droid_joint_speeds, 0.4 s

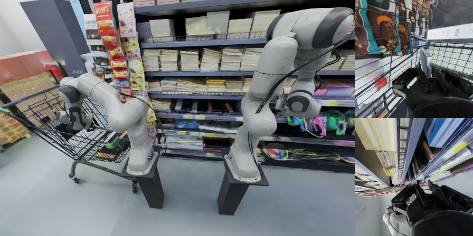R joints -97 0 36 -156 64 100 111, 322 -434 165, 62 70 -35, -23 -26 -94, 35. L joints 74 57 -6 -86 -50 133 27, 355 903 -65, 59 -18 -78, -78 9 -62, 30. Camera -526 -7 689, 80 11 -58, 10 -99 -6

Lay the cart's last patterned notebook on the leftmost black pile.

[0.00, 0.00, 0.00, 0.00, 0.00, 0.00, 0.00, 0.60, 0.01, 0.00, -0.01, -0.01, 0.01, 0.01, 0.00, 0.66]
